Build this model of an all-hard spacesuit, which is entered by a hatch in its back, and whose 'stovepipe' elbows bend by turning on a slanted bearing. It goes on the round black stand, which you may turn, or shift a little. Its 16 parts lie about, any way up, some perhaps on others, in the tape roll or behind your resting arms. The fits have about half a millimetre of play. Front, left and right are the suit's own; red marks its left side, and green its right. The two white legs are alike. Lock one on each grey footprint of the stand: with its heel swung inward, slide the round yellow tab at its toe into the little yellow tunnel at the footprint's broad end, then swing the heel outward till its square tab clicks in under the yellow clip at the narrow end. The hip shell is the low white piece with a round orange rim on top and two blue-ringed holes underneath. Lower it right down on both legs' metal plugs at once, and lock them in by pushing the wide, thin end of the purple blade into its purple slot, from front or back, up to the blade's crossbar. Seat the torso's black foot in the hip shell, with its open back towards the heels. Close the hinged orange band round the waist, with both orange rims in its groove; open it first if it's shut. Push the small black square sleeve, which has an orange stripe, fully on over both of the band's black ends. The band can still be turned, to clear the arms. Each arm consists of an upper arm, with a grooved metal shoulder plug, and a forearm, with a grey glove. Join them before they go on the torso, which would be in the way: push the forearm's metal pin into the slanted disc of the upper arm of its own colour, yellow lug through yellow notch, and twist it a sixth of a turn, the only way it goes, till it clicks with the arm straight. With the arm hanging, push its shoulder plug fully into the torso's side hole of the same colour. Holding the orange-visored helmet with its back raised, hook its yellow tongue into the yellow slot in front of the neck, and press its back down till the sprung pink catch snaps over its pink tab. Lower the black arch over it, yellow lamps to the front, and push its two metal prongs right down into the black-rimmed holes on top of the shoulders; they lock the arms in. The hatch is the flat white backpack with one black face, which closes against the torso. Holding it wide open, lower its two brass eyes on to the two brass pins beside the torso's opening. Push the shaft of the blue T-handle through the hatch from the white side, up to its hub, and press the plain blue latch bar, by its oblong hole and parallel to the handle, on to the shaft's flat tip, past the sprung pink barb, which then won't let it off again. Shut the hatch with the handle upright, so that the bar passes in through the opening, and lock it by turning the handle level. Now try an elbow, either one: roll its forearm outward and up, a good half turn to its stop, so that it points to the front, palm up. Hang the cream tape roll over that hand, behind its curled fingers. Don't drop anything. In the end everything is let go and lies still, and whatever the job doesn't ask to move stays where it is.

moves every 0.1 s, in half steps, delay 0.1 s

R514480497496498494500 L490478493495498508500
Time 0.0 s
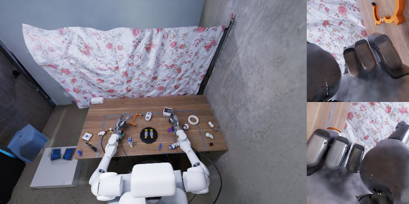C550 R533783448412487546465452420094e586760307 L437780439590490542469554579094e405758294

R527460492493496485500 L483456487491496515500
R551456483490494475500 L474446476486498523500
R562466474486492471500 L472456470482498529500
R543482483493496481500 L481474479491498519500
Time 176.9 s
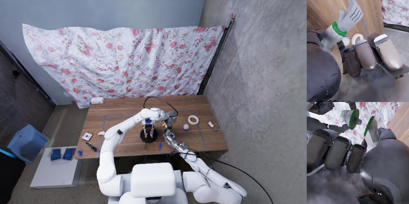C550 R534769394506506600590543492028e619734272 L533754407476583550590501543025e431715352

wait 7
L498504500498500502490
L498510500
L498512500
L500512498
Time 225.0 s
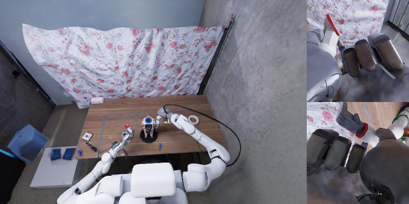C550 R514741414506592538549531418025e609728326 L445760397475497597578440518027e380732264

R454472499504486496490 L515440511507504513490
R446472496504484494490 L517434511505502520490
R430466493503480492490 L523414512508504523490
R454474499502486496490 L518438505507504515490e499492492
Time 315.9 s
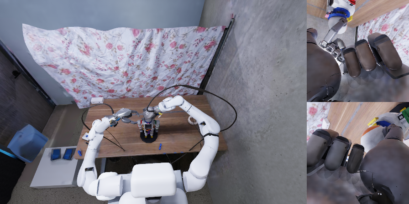C550 R489739411497588548600504498067e591692355 L467724394558581499521486597046e392747295

R500506504
R498506502
R498504500e500490500
R498504498e500490500
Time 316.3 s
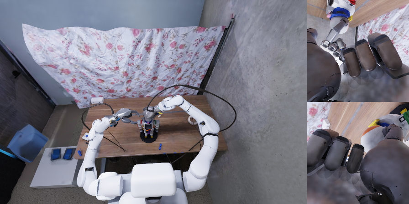C550 R489739411497588548600504499067e590692356 L467724394558581499521486597046e392747295

hold
hold
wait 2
R500502500498498500490
R502504500
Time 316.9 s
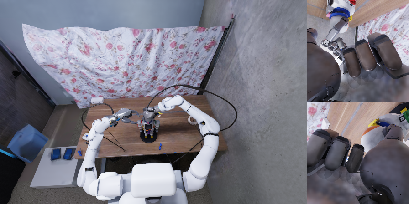C550 R489739411497588547600504499067e590691356 L467724394558581499521486597046e392747295

R502504504
R500504504
R500504504
R498504504
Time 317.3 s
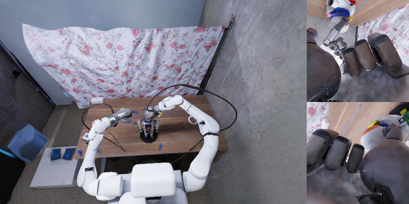C550 R489740412497588548600504499067e590691356 L467724394558581499521486597046e392747295

R500504504e500488500
R500504504500498500490e502486500
R504504506504500498490
R502504506506500498490
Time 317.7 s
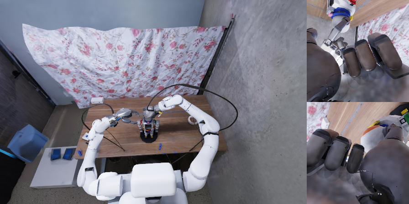C550 R489740413497587549600504499067e590690356 L467724394558581499521486597046e392747295

R500504502
hold
hold
hold
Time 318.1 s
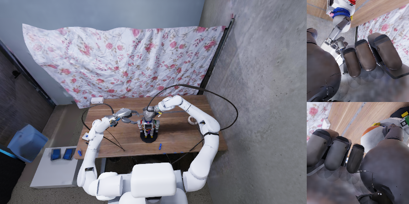C550 R489740414497586550600503500067e591690355 L467724394558581499521486597046e392747295

R500502500504500502490
R500504498508500501490
R500504496510500501490
R500506496512498501490
R500506496512498501490
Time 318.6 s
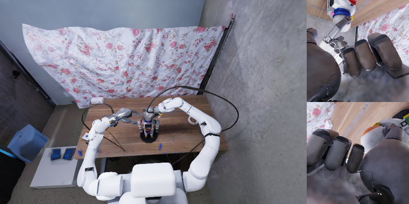C550 R489741414496582557600504501067e593692354 L467724394558581499521486597046e392747295

R500506494510500501490
R502506494510500501490
R502506496510500499490
R500506494510500499490
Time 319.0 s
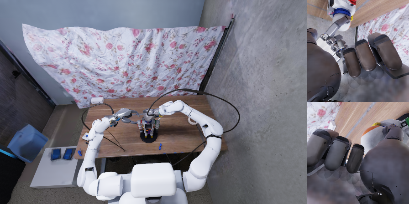C550 R489741413496579562600505501067e596694352 L467724394558581499521486597046e392747295

R500506494510500501490
R500506494508500501490
R502508496508500501490
R502510496
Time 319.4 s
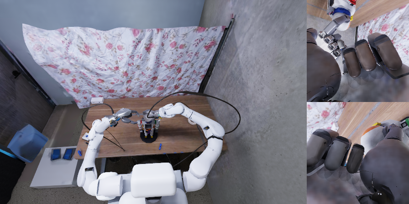C550 R489741413496574567600505501067e598695351 L467724394558581499521486597046e392747295

R502512496
R502514496502500498490
R502516496
R502516496
